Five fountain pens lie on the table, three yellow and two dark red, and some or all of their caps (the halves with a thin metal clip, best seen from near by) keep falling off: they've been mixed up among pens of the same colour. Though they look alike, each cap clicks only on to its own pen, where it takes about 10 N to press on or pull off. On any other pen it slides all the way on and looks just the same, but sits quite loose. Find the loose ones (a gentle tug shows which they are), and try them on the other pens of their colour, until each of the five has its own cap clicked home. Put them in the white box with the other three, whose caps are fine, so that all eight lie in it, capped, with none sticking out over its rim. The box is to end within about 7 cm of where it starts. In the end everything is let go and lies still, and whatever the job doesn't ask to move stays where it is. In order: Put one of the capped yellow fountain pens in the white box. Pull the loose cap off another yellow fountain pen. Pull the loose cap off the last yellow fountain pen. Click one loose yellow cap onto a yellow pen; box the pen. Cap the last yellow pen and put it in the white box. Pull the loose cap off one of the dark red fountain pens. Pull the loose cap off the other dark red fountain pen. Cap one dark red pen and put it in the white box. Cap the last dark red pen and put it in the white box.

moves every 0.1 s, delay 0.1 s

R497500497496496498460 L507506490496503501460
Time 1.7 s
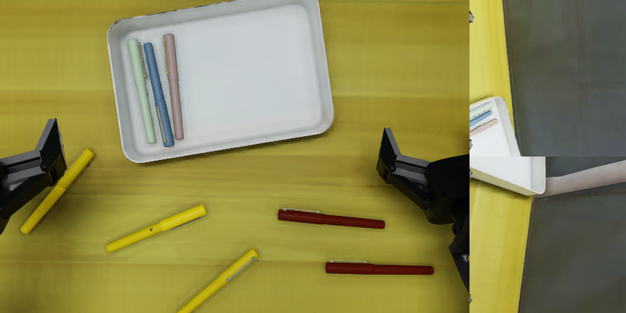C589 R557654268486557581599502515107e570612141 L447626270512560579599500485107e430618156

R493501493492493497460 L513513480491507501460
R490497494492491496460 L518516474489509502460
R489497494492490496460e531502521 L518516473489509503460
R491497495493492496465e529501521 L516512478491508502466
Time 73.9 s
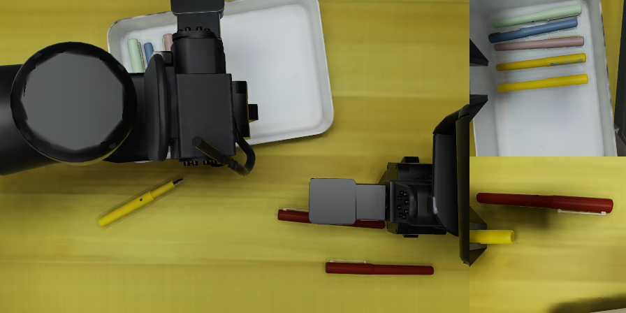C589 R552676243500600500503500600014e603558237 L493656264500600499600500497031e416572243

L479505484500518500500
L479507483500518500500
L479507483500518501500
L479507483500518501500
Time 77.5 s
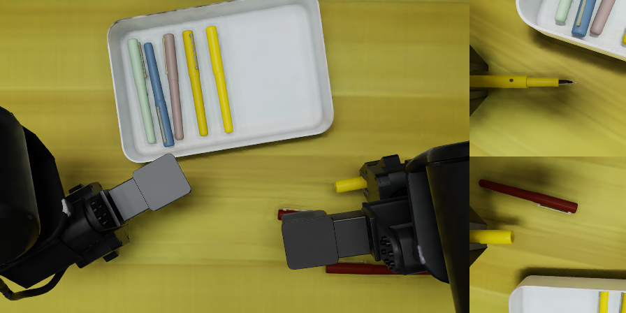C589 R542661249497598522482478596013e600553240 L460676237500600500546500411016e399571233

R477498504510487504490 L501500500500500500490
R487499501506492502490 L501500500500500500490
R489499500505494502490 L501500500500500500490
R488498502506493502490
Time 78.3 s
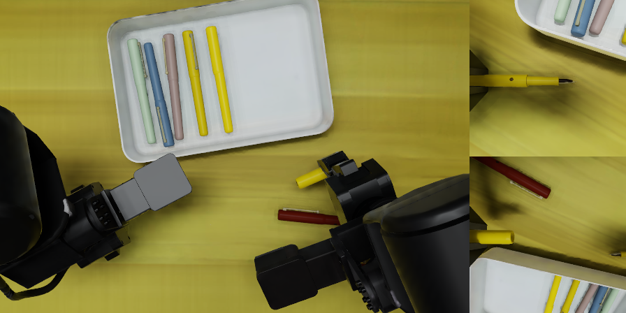C589 R530660253484591539464458583013e595555243 L460676237499600500546500411011e400571233

R494500500502496501490
R494499500502496501490
R493498501503496502490
R494499500502497502490
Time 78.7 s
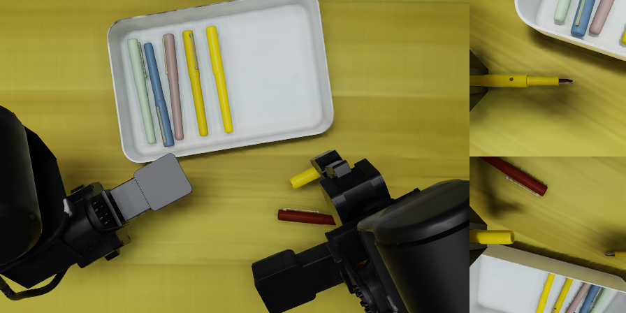C589 R527660254480589541461454580013e594555243 L460676237499600500546500411011e400571233

R497500499
R498499499
hold
hold
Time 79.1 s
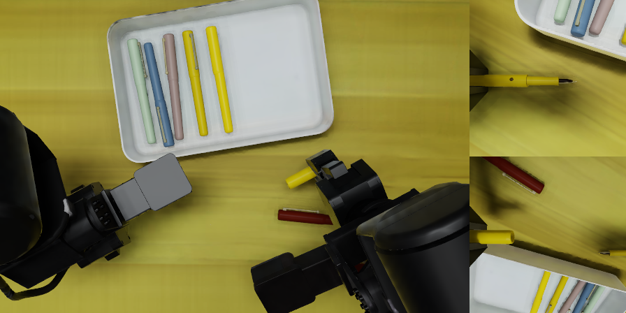C589 R527660253479589541460453579013e594554243 L460676237499600500546500411011e399570233

R505499503 L500485500
R511499506 L500471500
R505499502 L510466502496500497490
R494500496 L520470501491500494490
R490500494 L518479503494501495490
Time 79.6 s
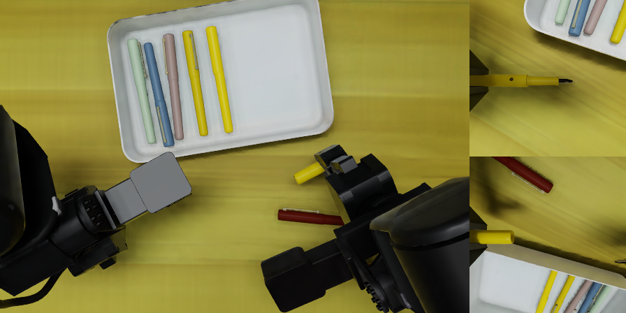C589 R528660254479589542460453579013e595553243 L464665235503600491546491412011e399567235

R494500497 L521487502492501495490
L529491497486501493490
L534493500485500492490e521509513
L530495501487500493490e519511510
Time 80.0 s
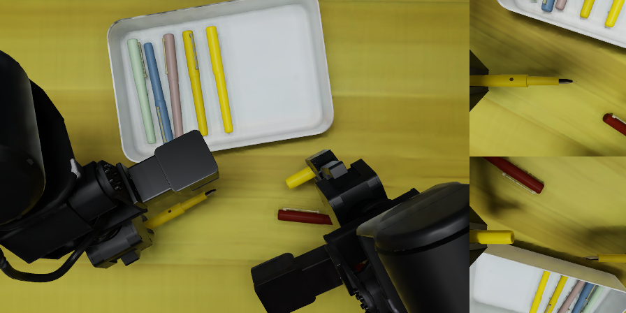C589 R527660253479589541460453579013e593554244 L475661234512596474544471415011e405566239

L520498499492500496490
L516498501494500497490
L516497499493500496490
L516498501494501497490
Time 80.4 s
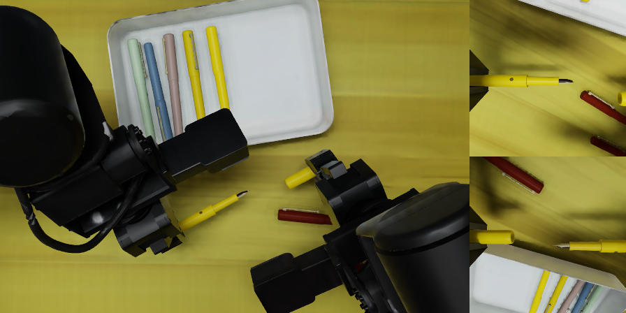C589 R527660253479589541460453579013e593554244 L482660233517592463542460419011e410569242

L510499501496501498490
L508499502
L506499503
L507499503
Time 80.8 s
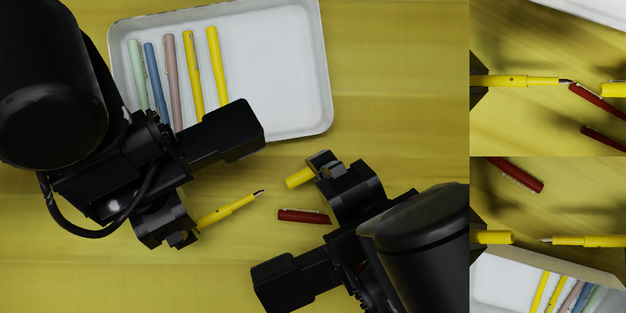C589 R527660253479589541460453579013e593554244 L487659233519589459540455420011e414569244

L506499503499500500490
L505499502
L505499502499500499490
L506499502
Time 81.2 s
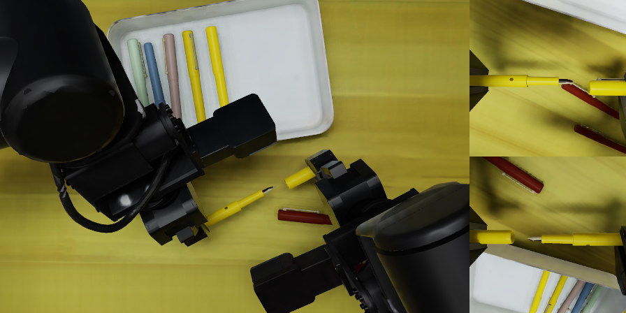C589 R527660253479589541460453579013e593554244 L489659234520589458540454421011e417570245

L503500502
hold
hold
hold
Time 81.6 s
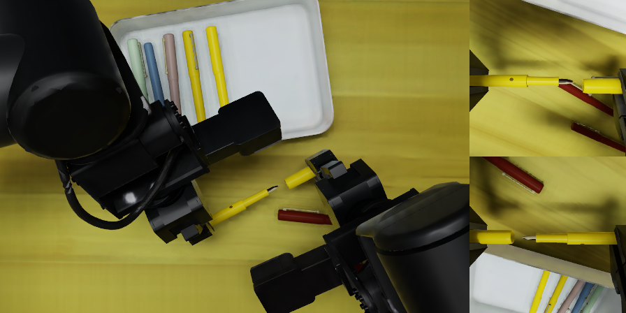C589 R527660253479589541460453579013e593554244 L490659235520588458540453421011e417570245

R498502500500499501490
R496505501499499502490
R495504499
R494502498
R493500496
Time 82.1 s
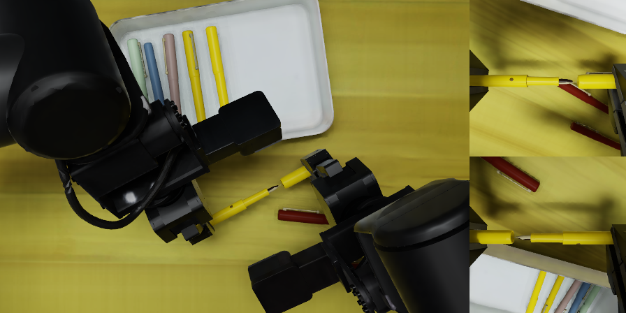C589 R525661253477589540460454579013e593555244 L490659235520588458540453421011e417570245

R493500497
R493500497
R494500497
R497500499
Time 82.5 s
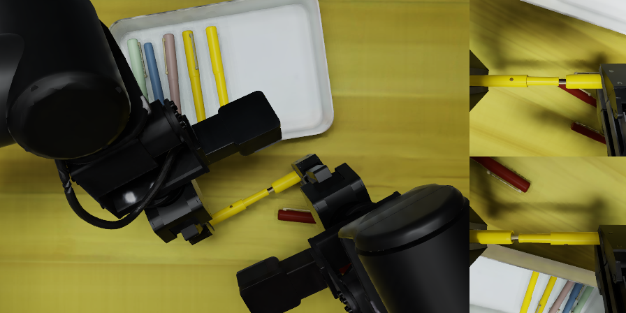C589 R522661252477589540460454579013e591557244 L490659235520588458540453421011e417570245

hold
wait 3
R498500500
R497500499
R497500499
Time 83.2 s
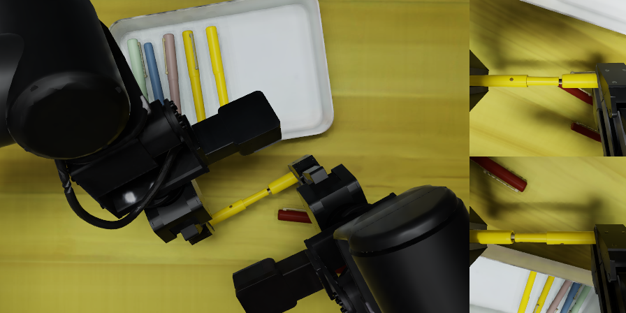C589 R521661252477588540460453579013e590558245 L490659235520588458540453421011e417570245

R497500499
R496501499
R496502500
R498501498
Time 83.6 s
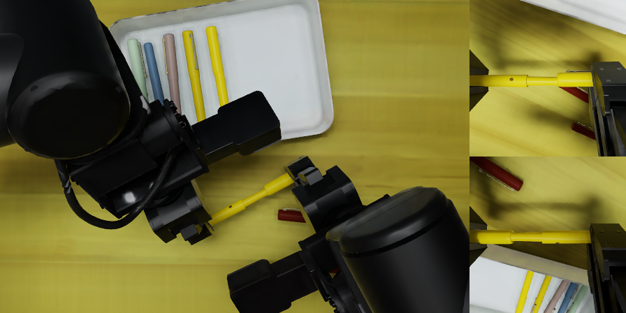C589 R520661252477588541460453579013e589559245 L490659235519589458540454421011e417570245

R500500495 L502499500
R500498495 L502499500
R499496496
R497497499
